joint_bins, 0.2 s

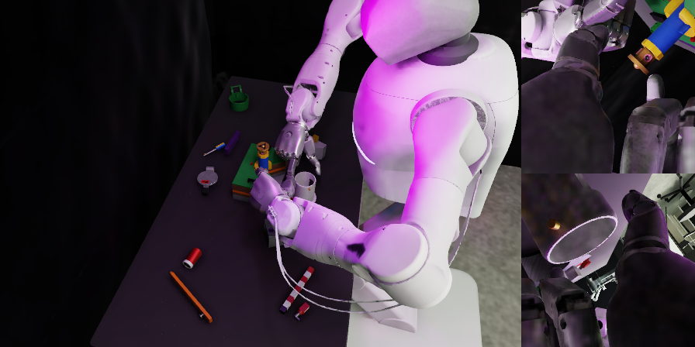R joints 87 -36 -29 102 -89 -6 8, 291 34 85, -36 34 -87, -70 -72 0, 80, tips -61 -47 202, -59 -143 201, -28 -77 98, -6 -78 91, 12 -85 82. L joints 61 -75 -2 111 -69 -15 15, 358 119 159, -9 -84 -54, 100 -7 -5, 54, tips -53 66 198, -52 129 199, -26 79 99, -6 81 93, 13 87 83. Camera 227 890 994, 16 -67 -72, -97 -22 0

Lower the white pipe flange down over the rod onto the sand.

125 130 127 124 126 125 129 225 128 128 128 128 128 128 128 128 128 128 128 128 128 128 128 128 128 128 128 128 128 128 147 128 128 128 128 128 128 128 128 128 128 128 128 128 128 128
